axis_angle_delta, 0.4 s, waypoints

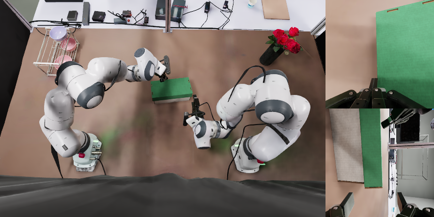R 307 -181 105, 96 10 -26, 25 3 97, 76. L 476 11 83, 4 -43 -90, -99 -10 0, 0. Camera -147 4 1219, 32 2 -95, 3 -100 -1

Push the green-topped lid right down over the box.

right position: 1.8 -0.3 -1.1; rotation: 0.05 0.15 0.99 1.7; gripper: 7.6
left position: -0.7 0.0 4.1; rotation: 0.98 0.13 0.17 6.3; gripper: 0.0
